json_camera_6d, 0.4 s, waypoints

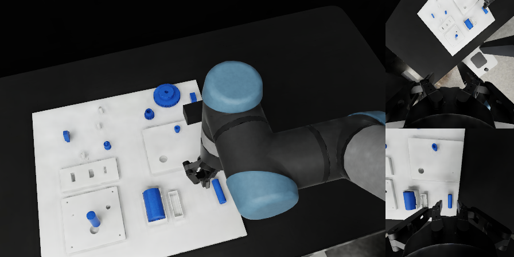R 49 93 747, -1 51 86, 95 -26 16, 41. L -288 136 420, -2 50 86, 90 39 -20, 85. Camera 757, 1 -51 -86
{"right": {"position": [0.049, 0.093, 0.747], "rotation": [-0.309, -0.818, 0.485, 0.951, -0.262, 0.165], "gripper": 0.041}, "left": {"position": [-0.288, 0.136, 0.420], "rotation": [0.439, -0.770, 0.462, 0.898, 0.390, -0.205], "gripper": 0.085}}

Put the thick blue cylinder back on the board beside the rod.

{"right": {"position": [-0.063, 0.124, 0.729], "rotation": [-0.260, -0.831, 0.492, 0.966, -0.220, 0.139], "gripper": 0.040}, "left": {"position": [-0.288, 0.136, 0.420], "rotation": [0.439, -0.770, 0.462, 0.898, 0.389, -0.205], "gripper": 0.085}}
